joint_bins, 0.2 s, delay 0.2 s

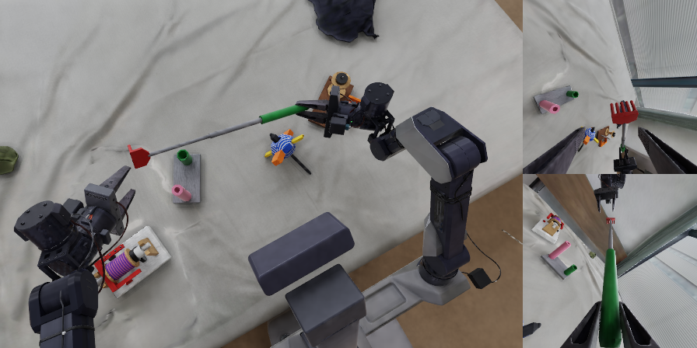R joints -2 104 -44 -72 50 -67, 469 -224 277, 66 74 -14, 50 -29 82, 20. L joints -7 87 -91 19 -30 -65, 467 197 401, 59 -60 -54, 39 -37 84, 65. Camera 222 29 1070, 19 -11 -98, -50 -87 0

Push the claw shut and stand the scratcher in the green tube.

128 129 128 127 128 128 0 126 130 119 136 130 122 179
